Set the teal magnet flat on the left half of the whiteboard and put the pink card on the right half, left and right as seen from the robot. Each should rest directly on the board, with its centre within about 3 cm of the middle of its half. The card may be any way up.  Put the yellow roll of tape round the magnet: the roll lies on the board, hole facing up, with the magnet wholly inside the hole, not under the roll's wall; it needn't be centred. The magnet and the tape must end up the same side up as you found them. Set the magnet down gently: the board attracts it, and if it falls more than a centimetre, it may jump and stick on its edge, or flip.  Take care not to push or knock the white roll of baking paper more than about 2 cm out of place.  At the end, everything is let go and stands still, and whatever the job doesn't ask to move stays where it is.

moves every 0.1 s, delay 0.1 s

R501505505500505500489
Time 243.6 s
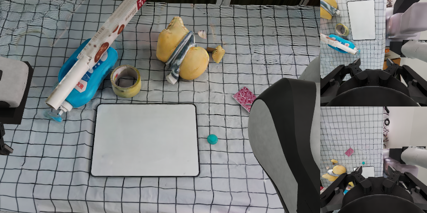C564 R554643298501600501495501400085e546560179 L429642305501600502495502400085e421560185

R502510510500509500489
R504520521500512500492
R505530531500514500500
R506533532499513500500
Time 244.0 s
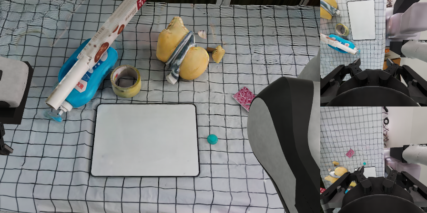C564 R555644300501600501489502401074e546559181 L429642305501600502495502400085e421560185

R506537535498512500500
R505537537498512500500
R505537540499512500500
R505537542499513501500
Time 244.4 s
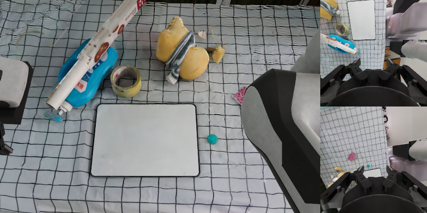C564 R557654308501600501479501402074e547554194 L429642305501600502495502400085e421560185

R505538543499513501500
R505539543499513501500
R505539544499512501500
R505540544499512501500
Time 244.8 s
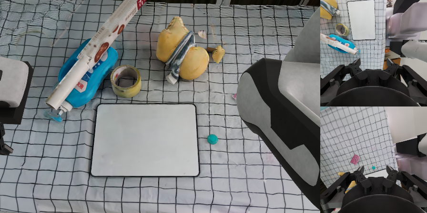C564 R559664318501600501468501405074e548552210 L429642305501600502495502400085e421560185

R505540544499512501500
R505540544499513501500
R505540544500513501500
R505540544500512500500
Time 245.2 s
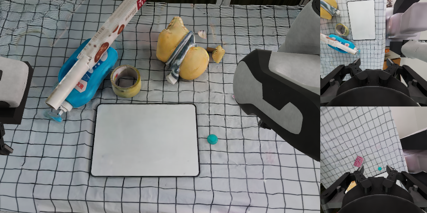C564 R561674329501600500458500409074e549552226 L429642305501600502495502400085e421560185

R505541543500512500500
R505541543500512500500
R506541543500512500500
R506542543500512500500
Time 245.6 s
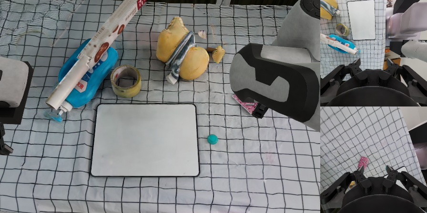C564 R562684339500600500449500414074e551556241 L429642305501600502495502400085e421560185

R507544542500512500500
R507544541500512500500
R506534531500509500500
R506533527500508500500
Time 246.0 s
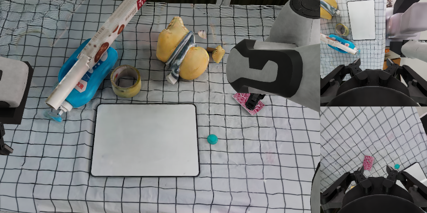C564 R563694349500600499440499420074e553562255 L429642305501600502495502400085e421560185

R506530523501508500500
R506529520501508499500
R505527518501508499500
R504525516501507500500
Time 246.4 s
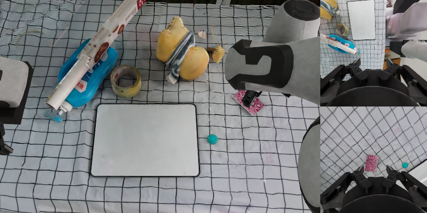C564 R565702354500600499435499424074e554567263 L429642305501600502495502400085e421560185

R503520514501505500500
R502517511501506500500
R501515509501507500500
R501514507501507500500
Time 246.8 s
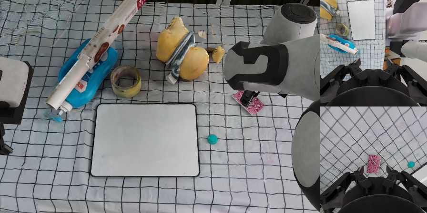C564 R566707357500600499431499427074e555570267 L429642305501600502495502400085e421560185

R500514506501508500500
R500515505501508500500
R500514505501507500500
R499511505501505500500
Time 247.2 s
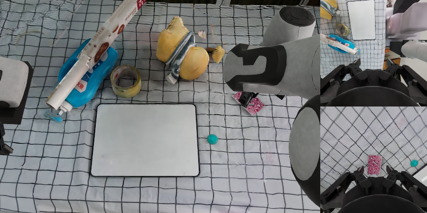C564 R566710357500600499428499431074e555572268 L429642305501600502495502400085e421560185

R499508505501504500500
R499506505501503500500
R499505505
R499505505
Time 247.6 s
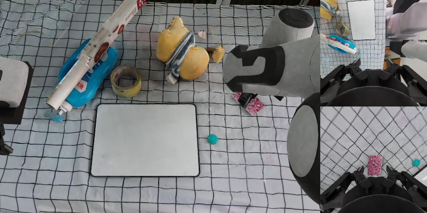C564 R566711357500600499427499432074e555572269 L429642305501600502495502400085e421560185

R498505505
R498505504
R498505504
R499505504
R499505504
R499505504
R499505503
R499505503
R499505503
R499504503
R499504503
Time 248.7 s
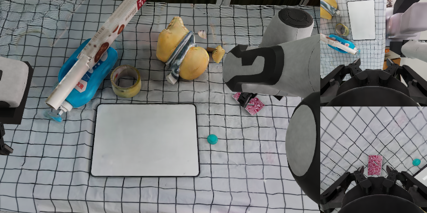C564 R566711357500600499426499433074e555573270 L429642305501600502495502400085e421560185

R499503503
R499502502
hold
hold
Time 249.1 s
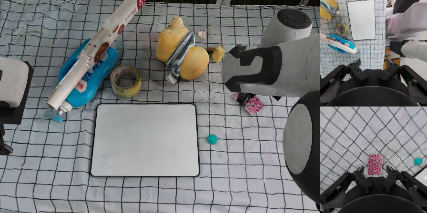C564 R566712358500600499425499433074e555573270 L429642305501600502495502400085e421560185

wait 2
R500505500500501500500
R499509500500502500500
R498511500
R498512500500503500500
R498511501500503500500
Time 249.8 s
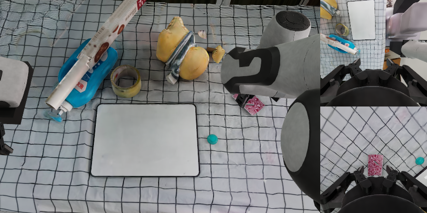C564 R565714358500600500424500435074e555574271 L429642305501600502495502400085e421560185

R498510502500503500500
R499508502
R499508502
R500508501
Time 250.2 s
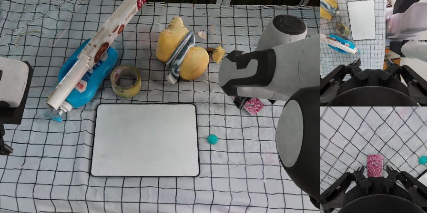C564 R565717358500600500423500437074e554576273 L429642305501600502495502400085e421560185

R500506501
R500503500
hold
hold
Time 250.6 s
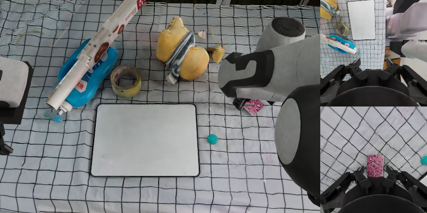C564 R565718358500600500422500437074e555577274 L429642305501600502495502400085e421560185

hold
R499500500500500500460
R499500500500500500460
R500500500500500500460
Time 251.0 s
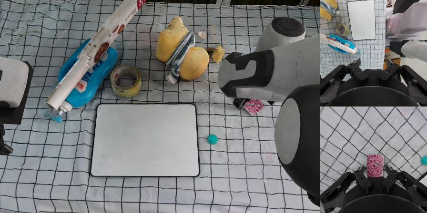C564 R565718359500600500422500437066e555577274 L429642305501600502495502400085e421560185

R500500500500500500460
R500500500500500500460
R500500500500500500460
R500500500500500500460
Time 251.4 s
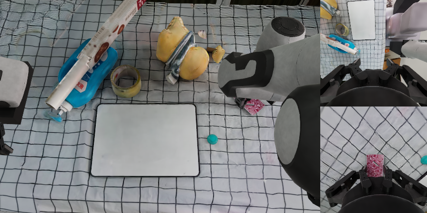C564 R565718359500600500422500437051e554577274 L429642305501600502495502400085e421560185

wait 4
R498496498
R497491496
R490481491500498500490
R483472485500496500490
R473468478500494500490
R465469469499492500490
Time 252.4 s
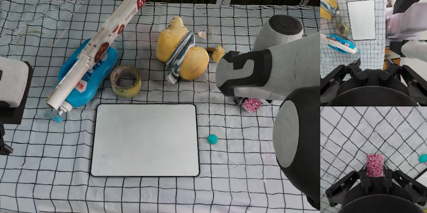C564 R562716359500600501423500436051e553575272 L429642305501600502495502400085e421560185

R462472465498492500490
R460478462498491500490
R459483461498491499490
R459486461498491499490
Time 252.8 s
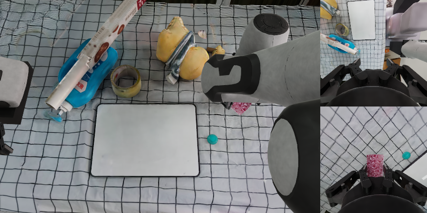C564 R551710354499600501428500430051e549570267 L429642305501600502495502400085e421560185

R471489469499494499490
R472490470499494499490
R471491471500493499490
R466492469500492499490
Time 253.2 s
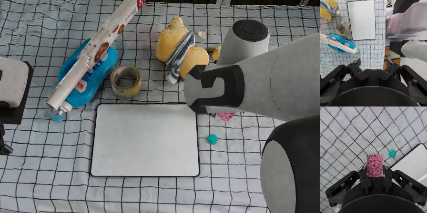C564 R539708347499600499432499426051e546567263 L429642305501600502495502400085e421560185

R473493474501493498490
R471492473501493498490
R469492472501493498490
R465492470501492499490
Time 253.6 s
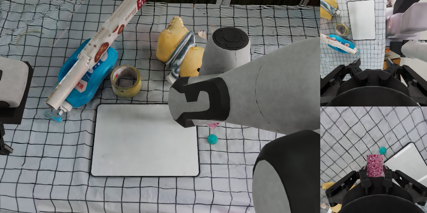C564 R529708342499600499437499422051e543565260 L429642305501600502495502400085e421560185

R474492475501493499490
R473494474501493499490
R472495474501493499490
R469496472501492498490
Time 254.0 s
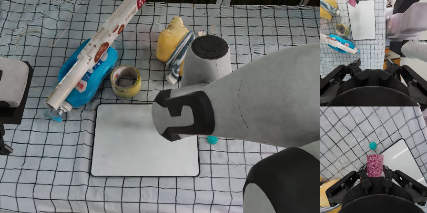C564 R519708337499600499442499419051e540564258 L429642305501600502495502400085e421560185

R475496476501493498490
R480502479501493499490
R487507483501494499490
R492511486501494499490
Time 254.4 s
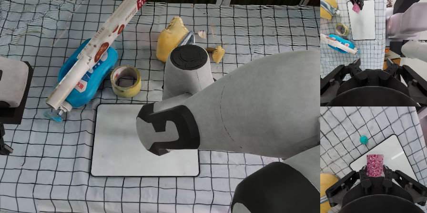C564 R510709332499600499447499415051e538563256 L429642305501600502495502400085e421560185

R493513487500494499490
R493513489500495499490
R494511491500496499490
R496511493500496499490
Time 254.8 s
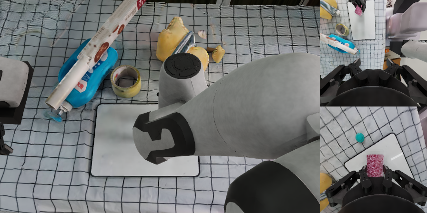C564 R507712329499600499450499413051e536564257 L429642305501600502495502400085e421560185

R498510495501497499490
R500511496
R500511496
R501510496
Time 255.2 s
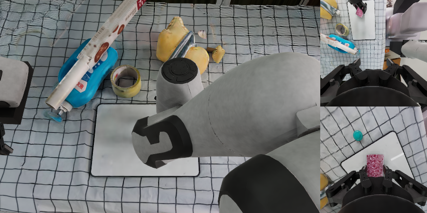C564 R506714329499600500451499413051e536566259 L429642305501600502495502400085e421560185

R501507496
R502504497
R502502498
R502501498
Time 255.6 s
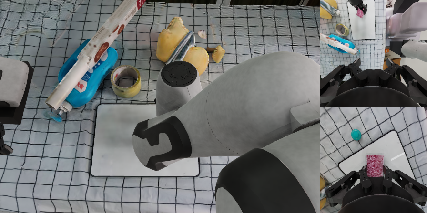C564 R506716328499600500451499413051e535566260 L429642305501600502495502400085e421560185

R502501498
R502501498
R502501498
R502501498
R502500498
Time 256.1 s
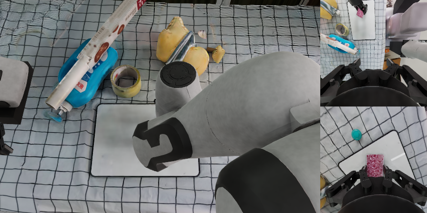C564 R506716328500600500452500412051e535567261 L429642305501600502495502400085e421560185

R502500498
R502500498
hold
hold
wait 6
